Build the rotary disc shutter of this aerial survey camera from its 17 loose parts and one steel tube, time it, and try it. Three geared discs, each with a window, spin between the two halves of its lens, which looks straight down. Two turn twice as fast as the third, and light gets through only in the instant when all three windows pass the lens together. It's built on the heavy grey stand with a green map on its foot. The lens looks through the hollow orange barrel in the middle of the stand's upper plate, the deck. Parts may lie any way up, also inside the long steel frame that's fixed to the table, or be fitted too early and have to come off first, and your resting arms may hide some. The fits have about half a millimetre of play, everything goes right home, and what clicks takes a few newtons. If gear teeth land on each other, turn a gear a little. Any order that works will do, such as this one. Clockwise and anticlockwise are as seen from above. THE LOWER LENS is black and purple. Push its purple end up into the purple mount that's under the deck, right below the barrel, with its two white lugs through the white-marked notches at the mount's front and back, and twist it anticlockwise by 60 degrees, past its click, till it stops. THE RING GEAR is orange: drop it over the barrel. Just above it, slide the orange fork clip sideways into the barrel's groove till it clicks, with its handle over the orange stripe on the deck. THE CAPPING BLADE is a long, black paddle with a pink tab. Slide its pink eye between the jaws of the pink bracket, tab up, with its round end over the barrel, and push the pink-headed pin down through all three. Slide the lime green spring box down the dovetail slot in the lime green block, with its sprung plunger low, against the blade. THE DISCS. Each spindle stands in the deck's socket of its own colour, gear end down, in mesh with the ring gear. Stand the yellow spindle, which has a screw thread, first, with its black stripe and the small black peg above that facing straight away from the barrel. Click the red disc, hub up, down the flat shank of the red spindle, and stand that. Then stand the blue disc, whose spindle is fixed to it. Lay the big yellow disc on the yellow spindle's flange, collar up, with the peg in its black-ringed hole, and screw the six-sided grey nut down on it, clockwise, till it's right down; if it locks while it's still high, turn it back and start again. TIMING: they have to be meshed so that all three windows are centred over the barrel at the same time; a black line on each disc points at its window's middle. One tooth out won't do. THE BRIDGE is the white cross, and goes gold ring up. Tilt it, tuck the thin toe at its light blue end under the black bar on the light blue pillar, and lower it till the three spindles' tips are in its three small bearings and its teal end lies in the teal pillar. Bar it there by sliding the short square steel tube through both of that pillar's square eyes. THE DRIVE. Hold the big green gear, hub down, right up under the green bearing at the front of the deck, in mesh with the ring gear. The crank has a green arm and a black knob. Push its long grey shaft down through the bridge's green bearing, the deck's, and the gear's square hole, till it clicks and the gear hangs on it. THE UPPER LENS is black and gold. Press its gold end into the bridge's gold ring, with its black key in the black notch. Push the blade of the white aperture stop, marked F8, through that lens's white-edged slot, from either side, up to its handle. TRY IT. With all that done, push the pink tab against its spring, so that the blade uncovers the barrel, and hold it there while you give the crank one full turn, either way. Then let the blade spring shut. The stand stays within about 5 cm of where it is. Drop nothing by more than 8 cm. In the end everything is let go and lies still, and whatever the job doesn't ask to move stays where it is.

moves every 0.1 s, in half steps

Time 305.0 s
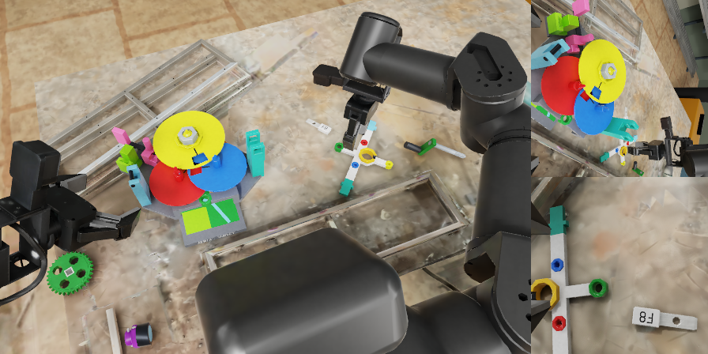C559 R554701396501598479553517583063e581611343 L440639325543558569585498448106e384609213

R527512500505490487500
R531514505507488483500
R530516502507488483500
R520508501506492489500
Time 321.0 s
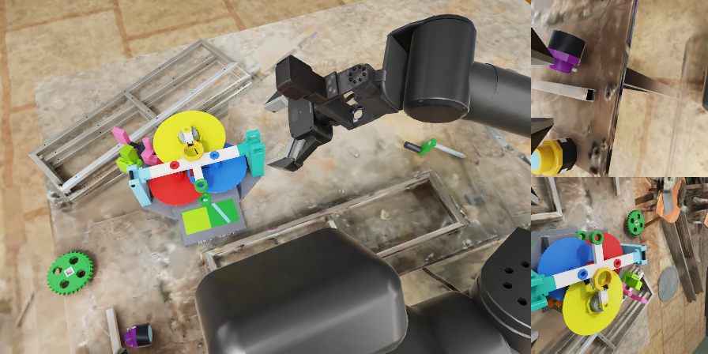C559 R495641353426567508497484599104e614612325 L425703269486588545413511452052e410621172

R513494498490514511500 L506518485499514511500
R513494496489518512500 L500518487502518514500e508500493
R514494498491516509500 L503516486500516513500
R508496497495510506500 L504512488498508508500
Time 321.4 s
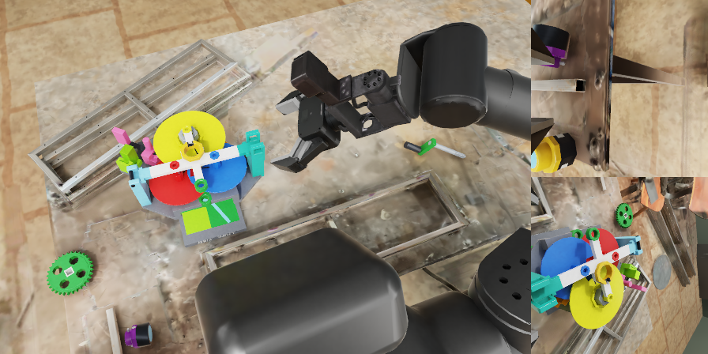C559 R498640353423562513509491599104e618611321 L425705267482586548408502461052e412621171

R508494497494512508500 L505506494
R512494495491514509500 L504502497
R513494498490516511500
R510494498491514509500
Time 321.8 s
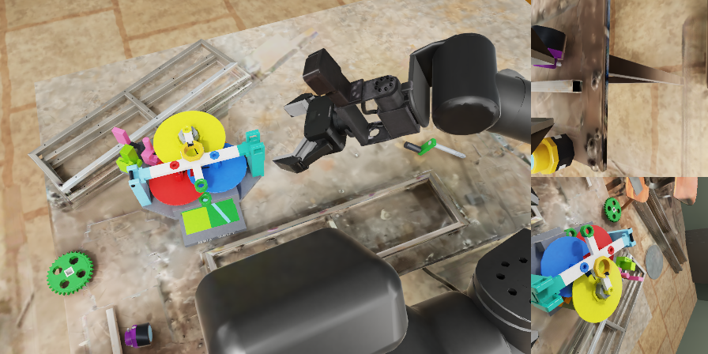C559 R500639353421559517519498598104e622610317 L425706267482586547407502462052e411621171

R505498498495506504500
hold
R499498497
R499496497
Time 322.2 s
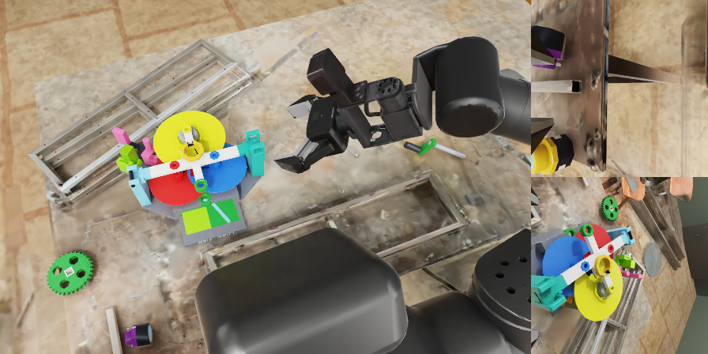C559 R501639352420558518521499598104e623610316 L425706267482586547407502462052e410621172

R498496499
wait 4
L502500505488500496500
L503498508477500493500
L492494520483502498500
L492494520483500498500
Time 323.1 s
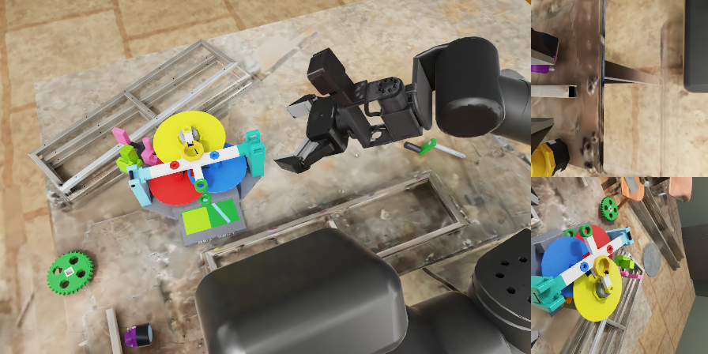C559 R501639352420558517521499598104e623610315 L427706267487593534407501462052e401622182

L496496516476500494500
L492496520482500495500
L489498517
L492498507
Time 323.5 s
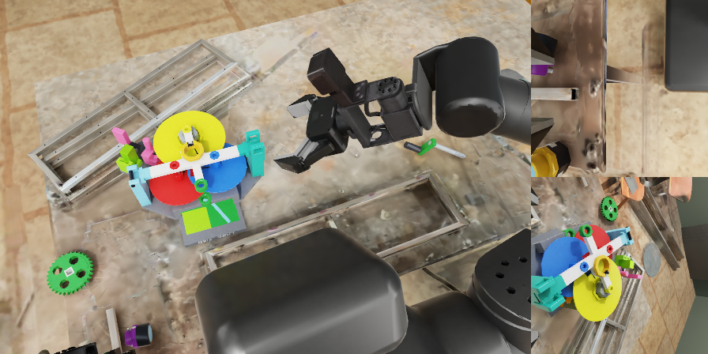C559 R501639352420558517521499598104e623610315 L427705269490597524407500462052e393621192

L495498504
L496500503
L496500503
L496500503
L496500503
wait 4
L499514502502500501479
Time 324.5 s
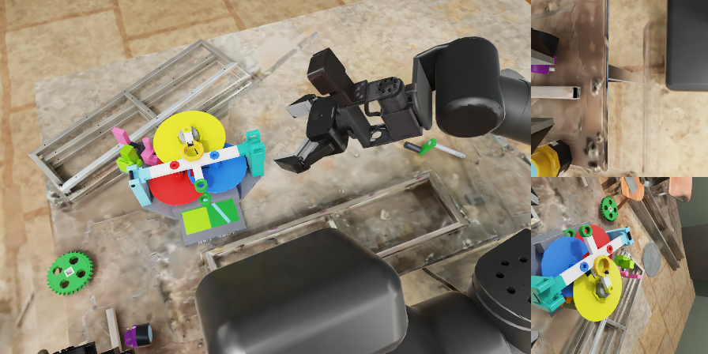C559 R501639352420558517521499598104e623610315 L426706270489596525408499462048e393621193

L496528503504502502479
L500536500500502500482
L500532500498500499493
L501524498
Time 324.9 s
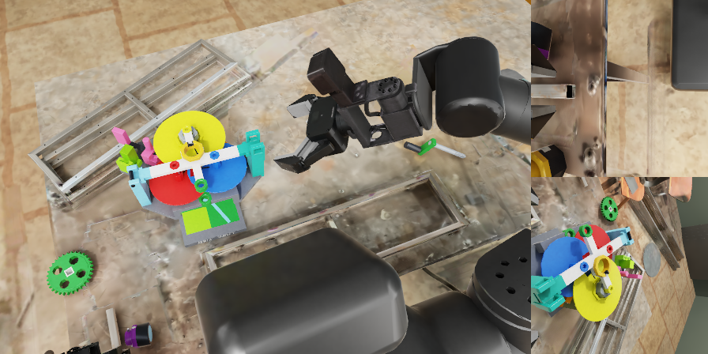C559 R501639352420558517521499598104e623610315 L425711271489596526408500462028e391621196

L501520498
L502516501
L502516501
L500516500
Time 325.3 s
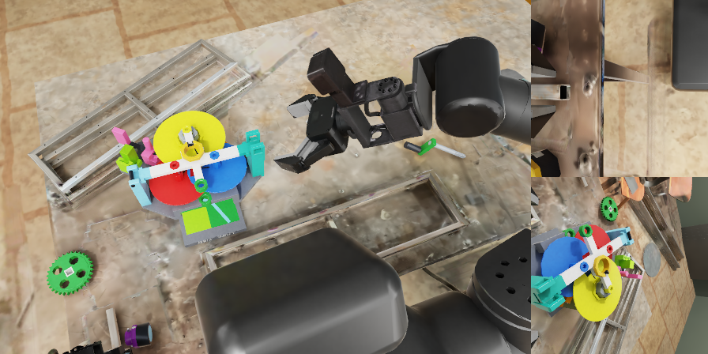C559 R501639352420558517521499598104e623610315 L425714272489596526408500462028e390621199

L501514498
L501512498
L501512498
L501508498498500499473
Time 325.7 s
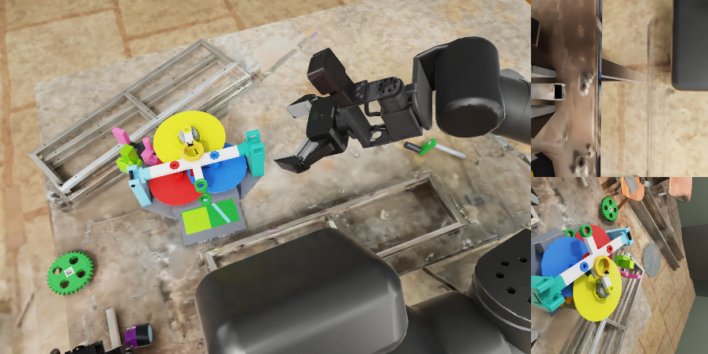C559 R501639352420558517521499598104e623610315 L425717272489596526408500462022e389621201

L502504496498500499473
L504502497498502499484
L504502497500502500486
L502502496500500500486
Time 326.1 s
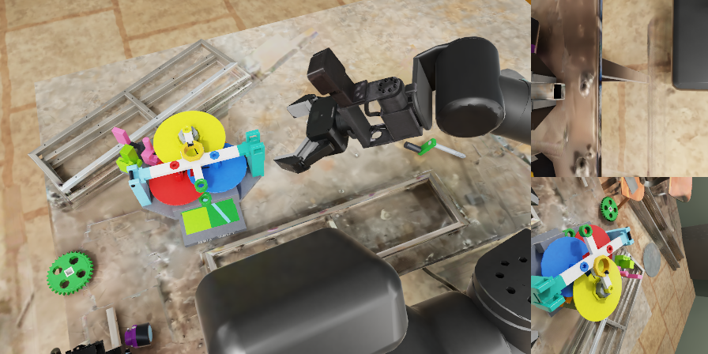C559 R501639352420558517521499598104e623610315 L425717273489596526407499462015e389620201

L503502495498500499486
L503502495
L502500496
hold
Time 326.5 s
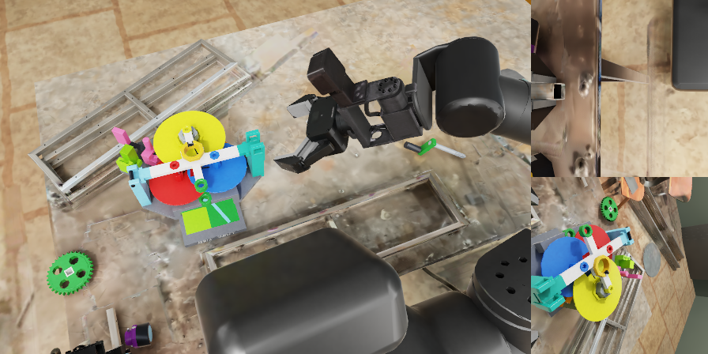C559 R501639352420558517521499598104e623610316 L425717272489596526407500462015e389621201

hold
R478510482495488504488 L501476498
R454518463492476512488 L501450498
R447528454489472512476 L494454511509514496490
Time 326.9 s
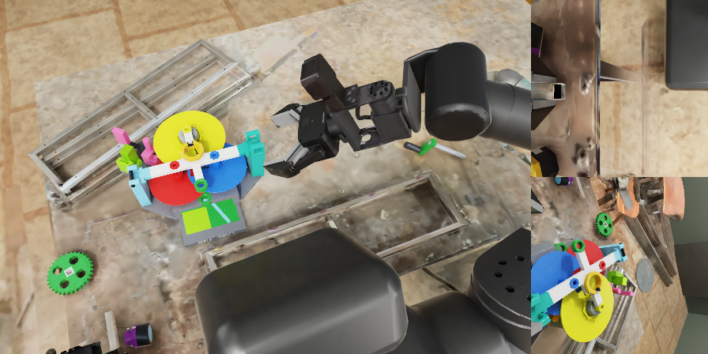C559 R496640349416554509512502599095e621612317 L426713270490597523407499463015e390621197

R449530455487472511483 L487470516514528491490
R449528455487474511475 L480476517514532491490
R447528454487474511483 L478472520514532491490
R447528454487472511475 L484464523513532493490
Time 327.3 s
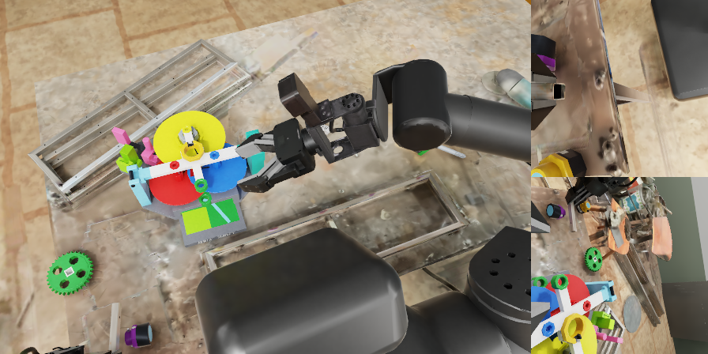C559 R484645338412545484488511599063e614620324 L425707272508594532401512490015e395621190

R448528457489472512483 L488458528514532494490
R448528457489472512481e450558526 L497452537515532492490
R447530454487472511489e445562523 L502448539514532491490
R446526456486474513493 L510444546514534491490
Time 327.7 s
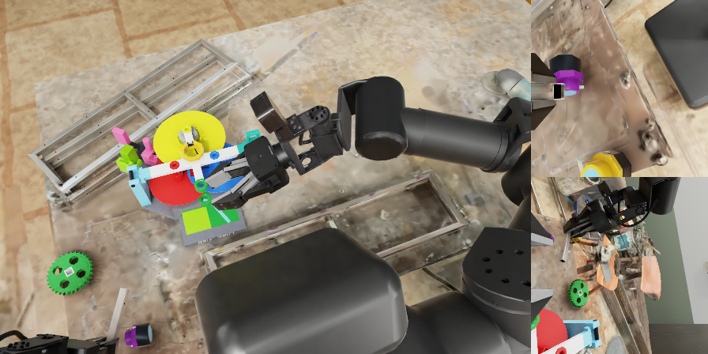C559 R473649328414535463466516593042e604629330 L426698278524590536403520515015e394621191

R448526457487474511500 L513440549514532491490
R470520475493484505500 L505460534510518498490
R489510494 L507462535510518498490
R499502502 L520452540513526493490
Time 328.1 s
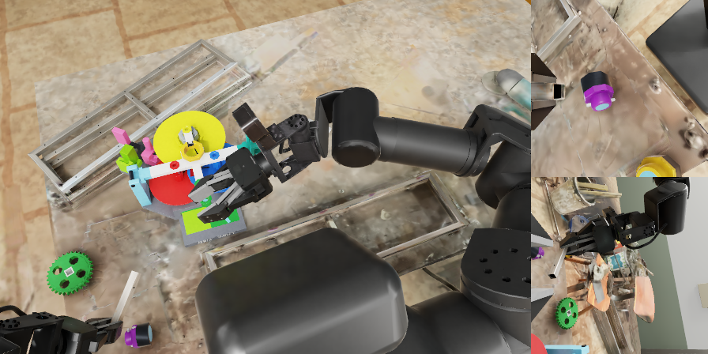C559 R467652324417530453457518588041e597635332 L429690284536586536409524533015e391619196

R500502500 L512458538511520497490
L516458540511520497490
L523450546513526493490
L517458541513520496490
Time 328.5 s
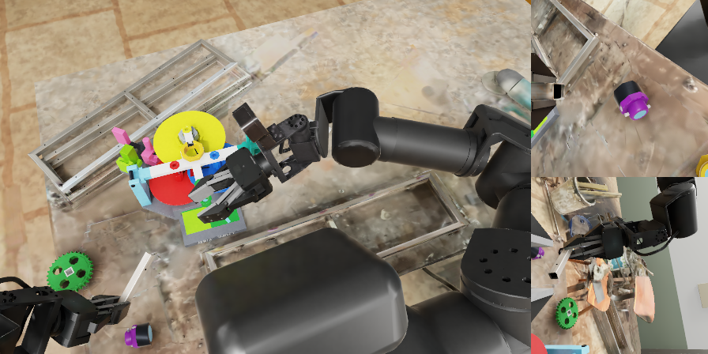C559 R467652324417530453457518588041e597635332 L434681291546582535417525549015e388617202

L517458541513520496490
L526452545513526493490
L518460539511520497490
L516466535511520497490
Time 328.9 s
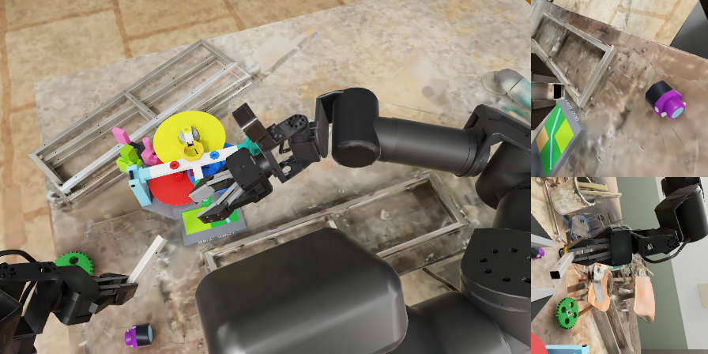C559 R467652324417530453457518588041e597635332 L438674298555577532427525563015e385614209

L519466537512522495490
L517468536512520495490
L509480522508512497490
L506484519508512497490
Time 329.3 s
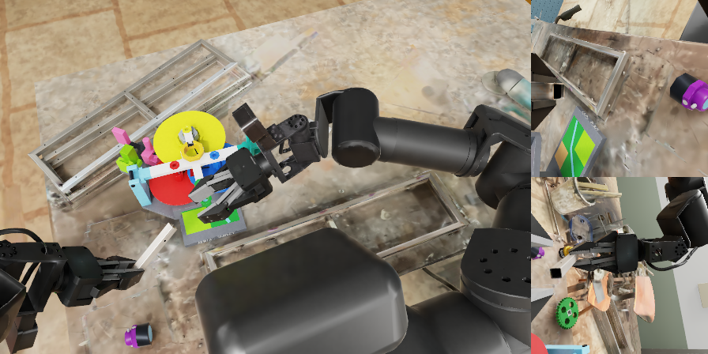C559 R467652324417530453457518588041e597635332 L441669303561574529436524573015e384611214

L510484521509516496490
L508486520508514497490
L507488517505512498490
L506490514505510498490
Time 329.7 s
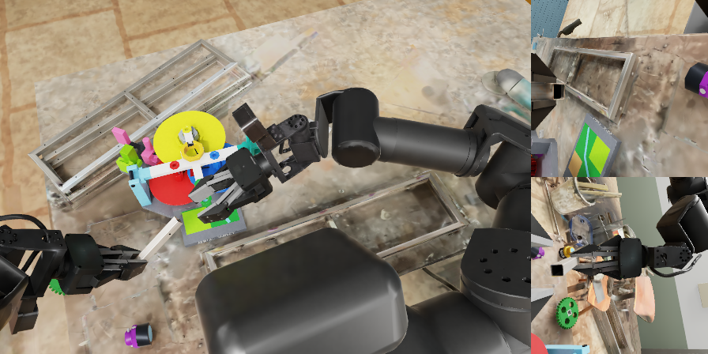C559 R467652324417530453457518588041e597635332 L443667306565571526444522580015e383610218

L505492516507514495490
L505494516508520493490
L503498515510522494490
L502500510506514497490
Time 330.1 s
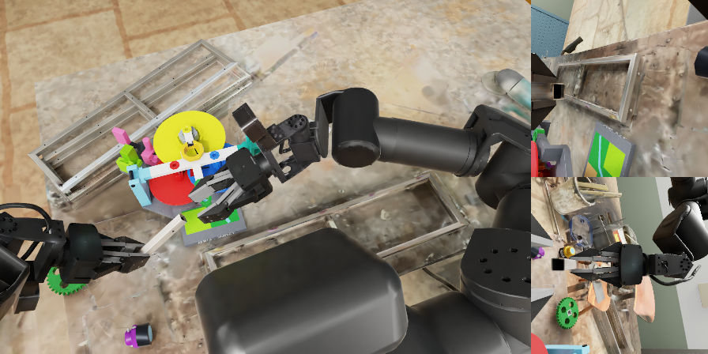C559 R467652324417530453457518588041e597635332 L444666309572567521456520588015e383610221

L500500504
L501496503
L501496503
L501496503
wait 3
R487504491499502502488
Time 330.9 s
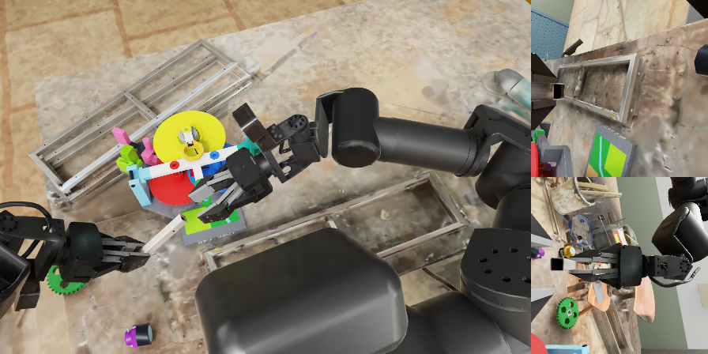C559 R467652324416530454458518589039e597635332 L444666309572566520457520588015e383610221

R474506480496502503488
R483504480497500501492
R485504485
R481506488
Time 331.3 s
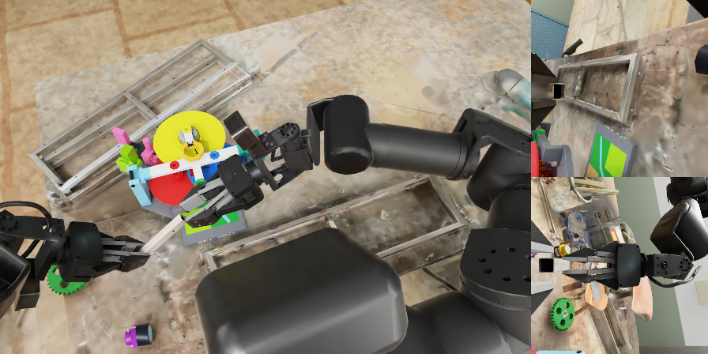C559 R463653321416528454458518589029e594637332 L444666309572566521457519588015e383609221

R488504489
R489506494
R488506494
R487506491
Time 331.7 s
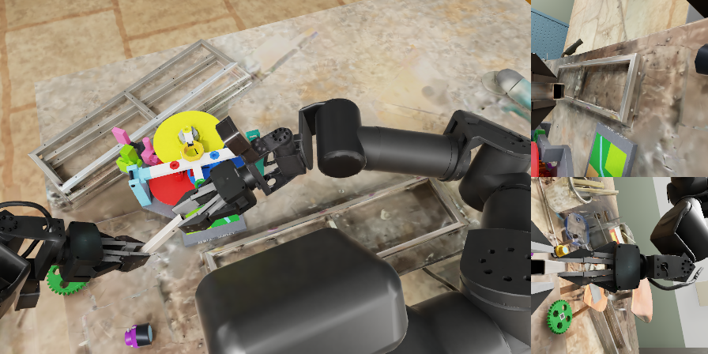C559 R460654319416528454458518589029e592638333 L444666309572566521457519588015e383609221

R488506494
R489506494
R489506494
R491506495
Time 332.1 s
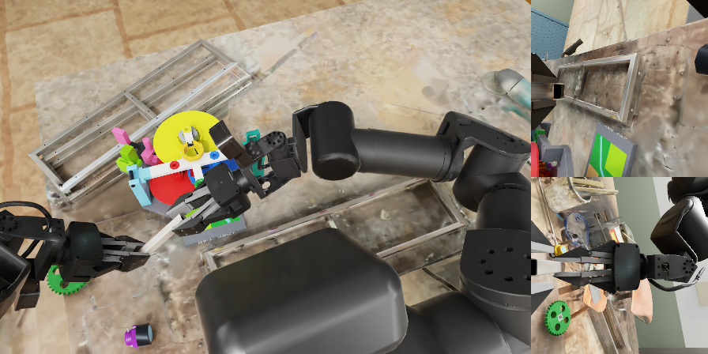C559 R458655318416528454458518589029e590639334 L444666309572566521457519588015e383609221

R495504497
hold
hold
hold
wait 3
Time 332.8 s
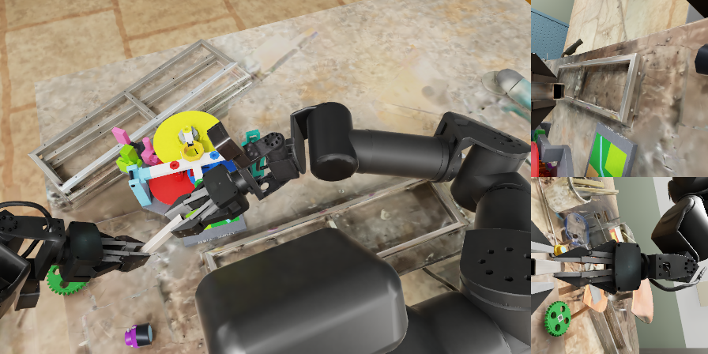C559 R457655318416528454458518589029e589640334 L444666309572566521457519588015e383609221

R500500500499500502471
R500500500499500502471
R501500498500500500483
R500500500500500500486
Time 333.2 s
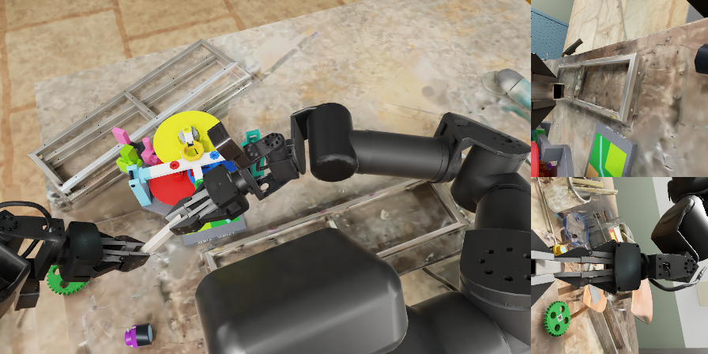C559 R457655318416528454458518589015e589640334 L444666310572566521457519588015e383609221

R500500500500500500486
R500500500500500500486
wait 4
L500500500500500500516
L500500500500500500516
L500500500500500500513
hold
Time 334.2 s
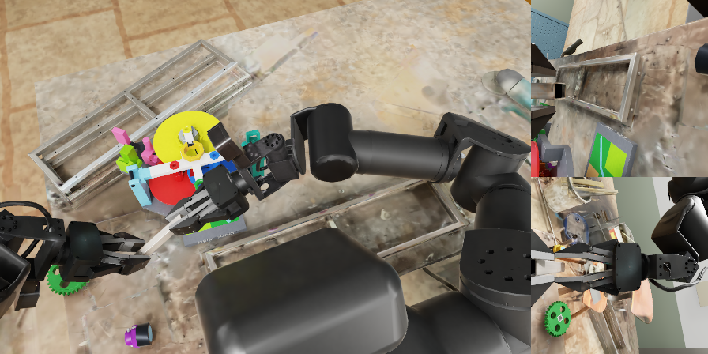C559 R457655318416528454458519589015e589640334 L444666310572566521457519588029e383610221

hold
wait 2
L484488496
L471474492
L461468493
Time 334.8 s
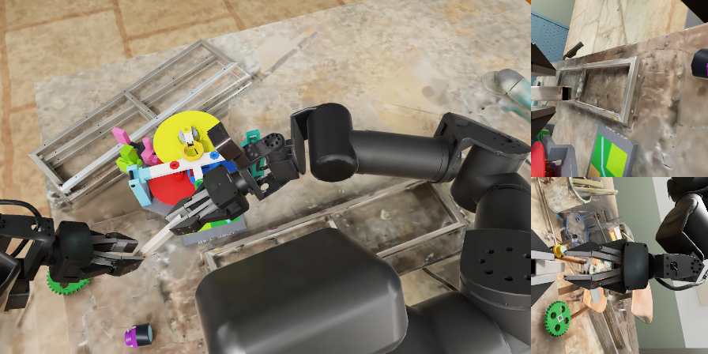C559 R457655318416528454458519589015e589640334 L441663308572566520458520589030e383610219

L461468493
L460468495
L463468494
L476482499
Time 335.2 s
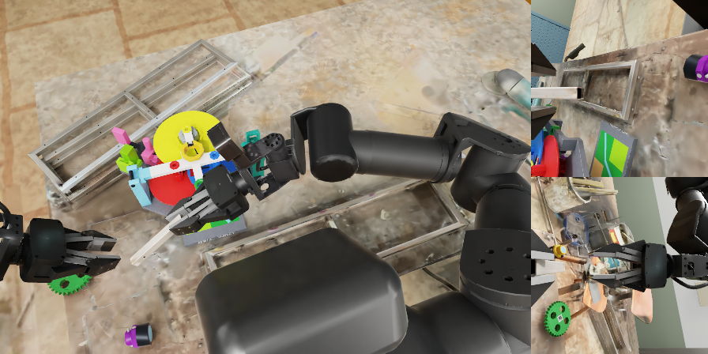C559 R457655318416528454458519589015e589640334 L434656306572566520458520589030e384610215

L490496502
hold
hold
R514486521 L512490520503498495505
R527470543 L528480542506496489505
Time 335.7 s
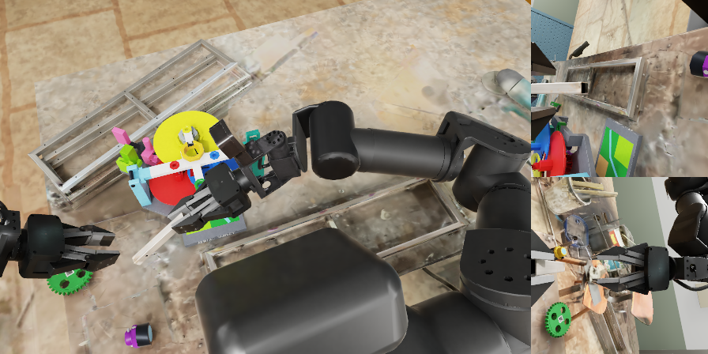C559 R459654320416528453457519588015e590639334 L436654309574564522457519588032e383610216

R531462557503502499490 L534478547506496488500
R532460555 L534480547505496487505
R533460553 L533480549505496487500
R530464551503500499490 L532482543506498488500
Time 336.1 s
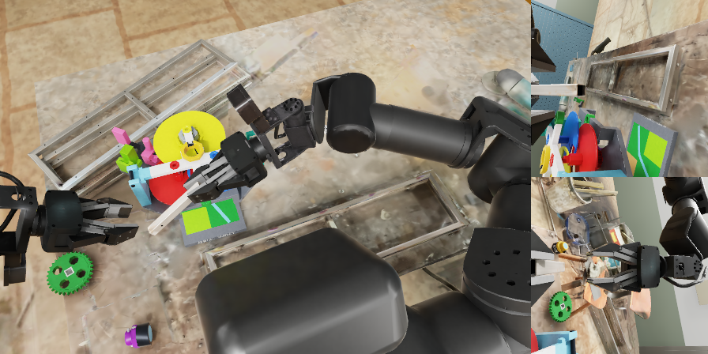C559 R466646330416529454458519589015e595633334 L443649319579555527457519588038e382607224

R517476533 L520490526504498493500
R513478527 L514494521501498494500
R517480524 L515492523502498492500
R516480526 L515492523503498495500
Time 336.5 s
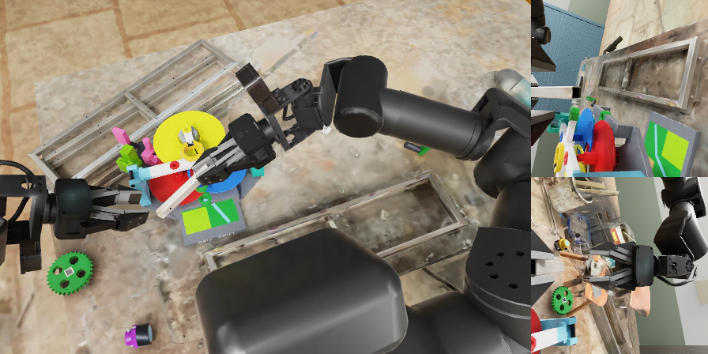C559 R469642336416530454458518589015e596630334 L447647324582550529457520588038e382605228

R512484520 L512494520502498496500
R510488516501500498490 L510494516502498496500
R509490514 L507496513502498496500
R507488513 L508496511
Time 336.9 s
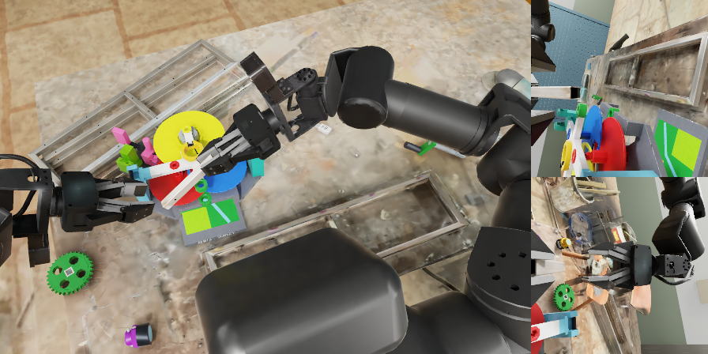C559 R471640339417531454458518589015e597628335 L449646327582548530456519588038e382605231

R507488513 L508496511502498496500
R508490511e501504498 L507496513
R506490510e501504498 L506498510499500497500
R503496506 L503498506
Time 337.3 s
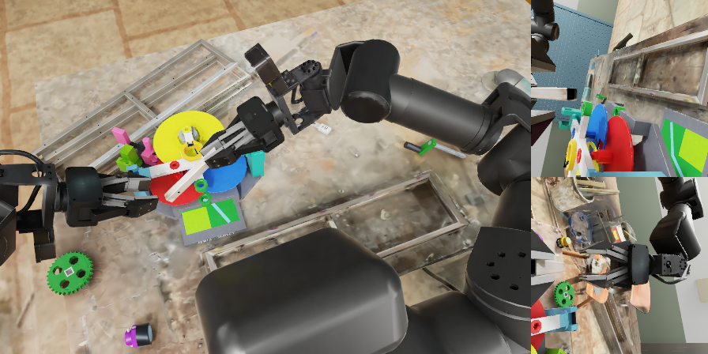C559 R472639341416531454458518589015e597628334 L450645329583546531457520588038e382604233

hold
hold
hold
hold
L512510506501500498490
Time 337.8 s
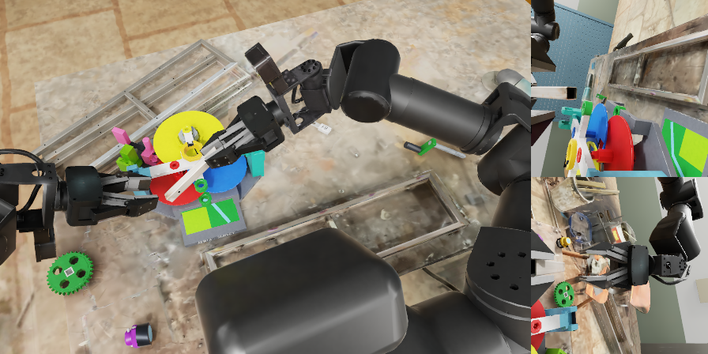C559 R472639341417531454458518589015e597628334 L451645329583546531457520588037e382604233

L525518513501502498490
L517516507500502500493
L513512505
L516514508
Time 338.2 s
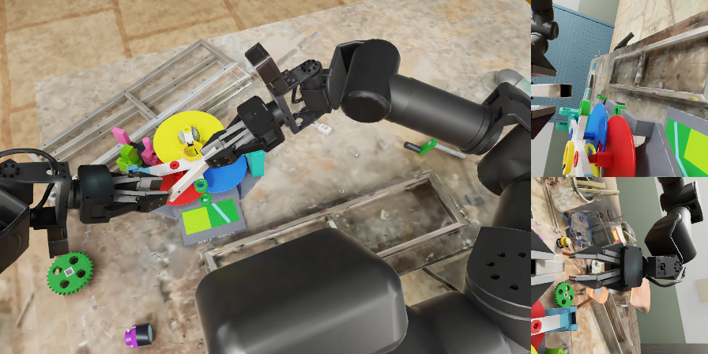C559 R472639341417531454458518589015e597628334 L454647331584545531457519588029e383604236

L513512505
L512510502
L514510503
L514510503
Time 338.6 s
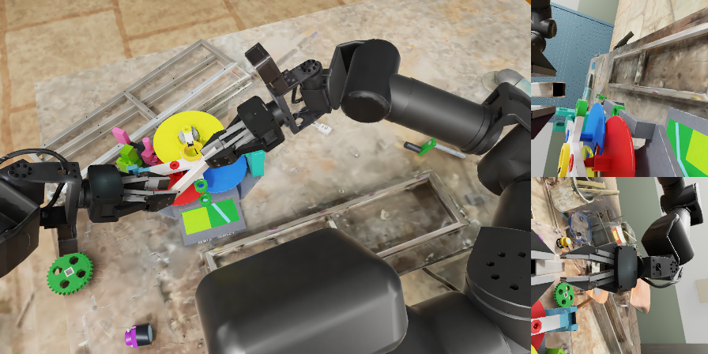C559 R472639341417531454458518589015e597628334 L457649332584545531457519588029e383605239

L514510503
L514510503
L514510503
L511508501
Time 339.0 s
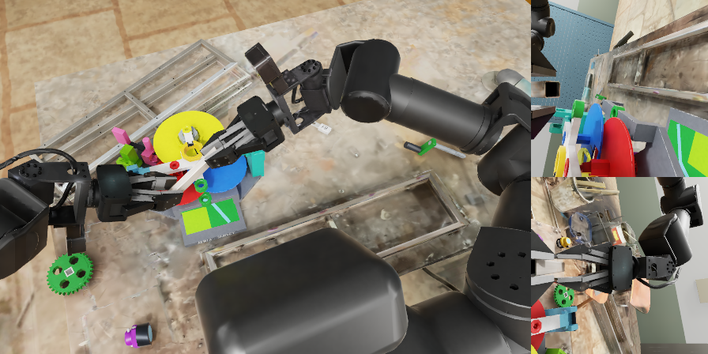C559 R472639341417531454458518589015e597628334 L459651333584545531457519588029e383605241

L507504499
L503504499
hold
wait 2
L501502498500500500472
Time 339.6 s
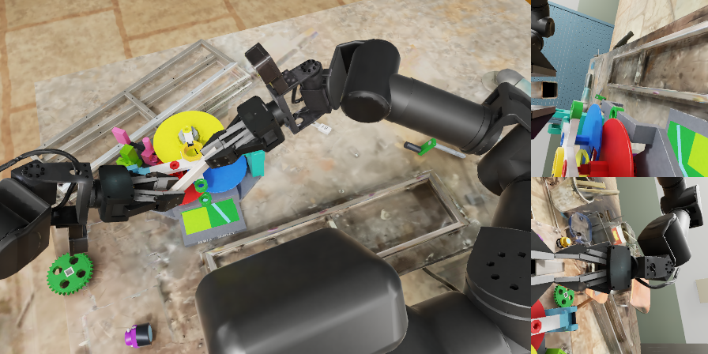C559 R472639341417531454458518589015e597628334 L460651333584545530457519588023e383605241

L501500498500500500472
L500500500500500500484
L500500500500500500486
L500500500500500500486
L500500500500500500486
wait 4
R500500500502500501516
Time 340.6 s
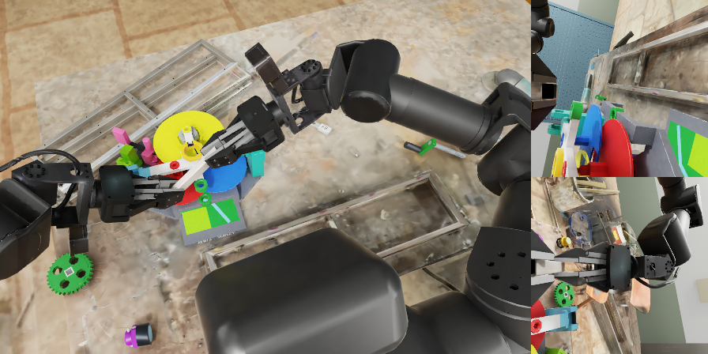C559 R472639341417531454458518589016e597628334 L460651333584545530457519588015e383605241

R500500500502500501516
R500500500500500500513
hold
hold
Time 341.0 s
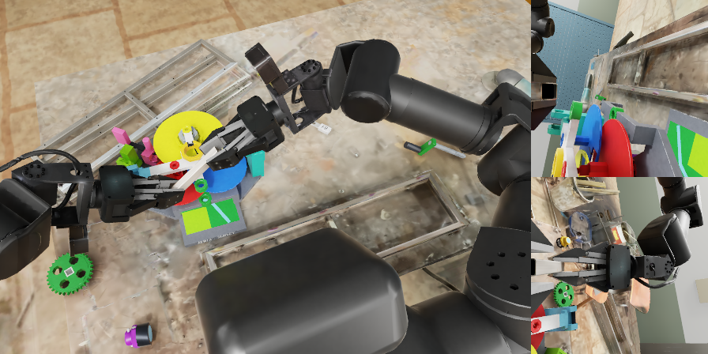C559 R472639341416531454458518589029e597628334 L460651333584545530457519588015e383605241

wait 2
R516494508
R534488517
R537484524
R529486522
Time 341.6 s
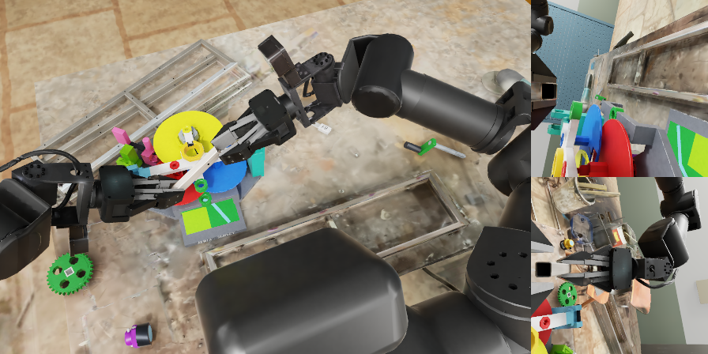C559 R478637344417531454457518589030e600627333 L460651333584545530457519588015e383605241

R525488517
R514492512
R511494510
R513494509
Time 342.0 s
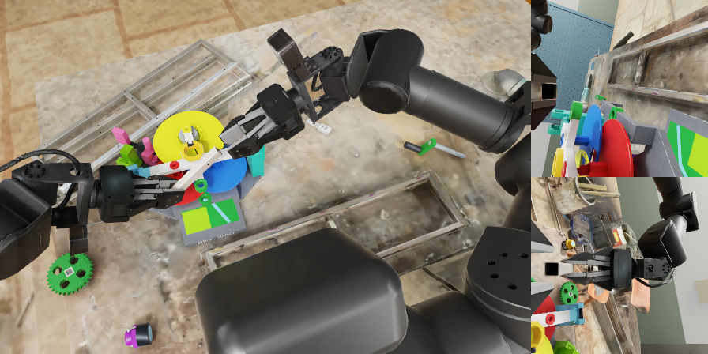C559 R481636346417531454457518589030e602625332 L460651333584545530457519588015e383605241

R514494512
R512494511
R512492508
R513492509
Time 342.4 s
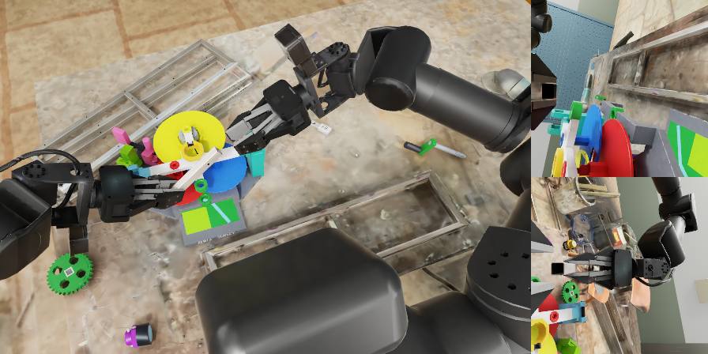C559 R484635347417531454457518589030e604625331 L460651333584545530457519588015e383605241

R509494509
R503498506
hold
hold
hold
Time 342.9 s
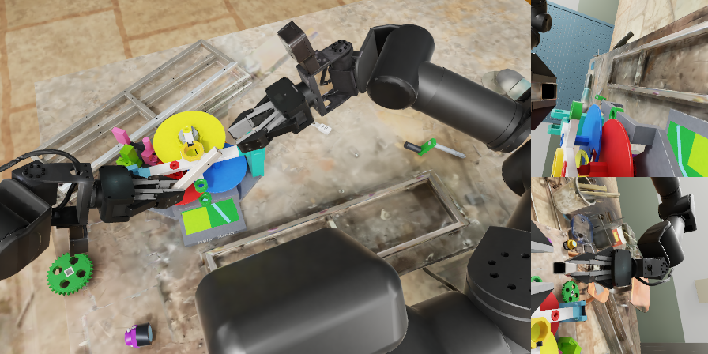C559 R485634348417531454458518589030e605624331 L460651333584545530457519588015e383605241

R513502505505516494520 L508498497492492489490
R526506507511530488520 L516494495484484478490
R532508503513532484533 L520496492481482476490
R531510500513530484524 L522496491481482476490
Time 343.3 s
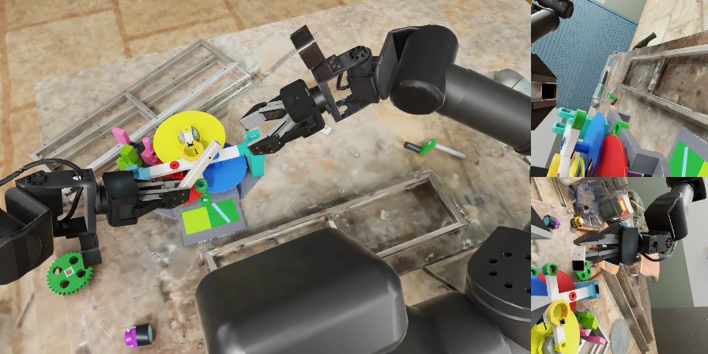C559 R489636350412541474478514597061e612620326 L463650333586536535452535580015e383606240

R531510500513530484534 L527494491483482476490
R532508503513532484523 L530492491483482476490
R532508503513532484528 L534492491482482475490
R531508500512532486518 L536492492482482475490
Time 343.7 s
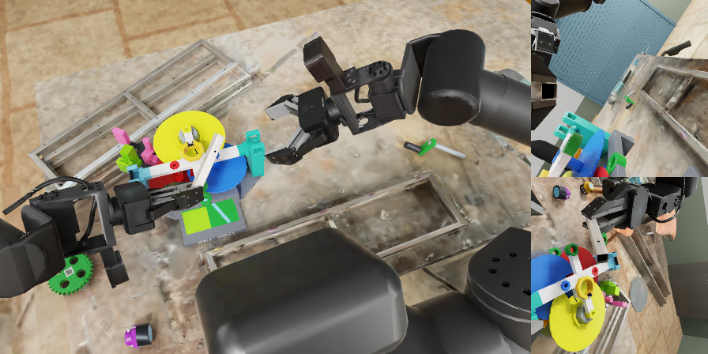C559 R496638352414551500504507600097e619614319 L470648331586526544450554568015e382609238

R531508500512532486513 L539494491482484475490
R533508501513530484505 L540494492482484475490
R518502500507516490500 L542496493482484475490
R504498497 L545498492482484475490
